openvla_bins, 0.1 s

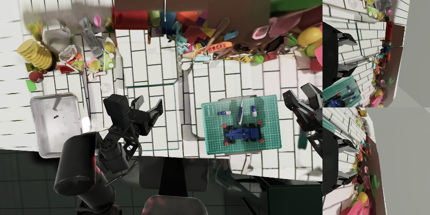R 417 -53 456, -36 -88 31, 93 -32 17, 65. L -34 -21 499, 38 -64 67, 92 19 -34, 63. Camera 684, -8 4 -100

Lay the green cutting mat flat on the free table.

132 133 129 123 123 124 136 134 133 128 126 133 128 133
